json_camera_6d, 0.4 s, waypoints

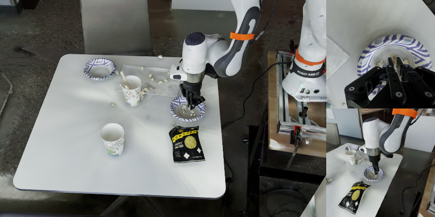R 117 -13 1473, 1 67 74, 61 58 -54, 13. Camera 1105, 0 -68 -73
{"arm": {"position": [0.117, -0.013, 1.473], "rotation": [0.790, -0.460, 0.405, 0.613, 0.580, -0.537], "gripper": 0.013}}

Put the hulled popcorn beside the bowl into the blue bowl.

{"arm": {"position": [0.117, -0.013, 1.478], "rotation": [0.773, -0.467, 0.430, 0.635, 0.566, -0.526], "gripper": 0.000}}
